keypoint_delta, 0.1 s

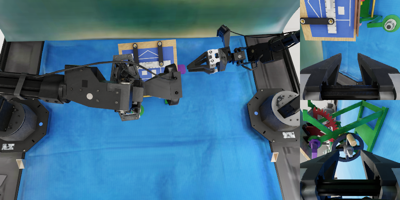R 152 663 383, -95 29 -8, 27 93 25, 35. L -60 510 244, -7 85 52, 10 52 -85, 26. Camera 771, 0 93 36, 100 0 0

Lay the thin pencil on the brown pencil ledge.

R500500500499496499501504501 L491501492498498504500503496
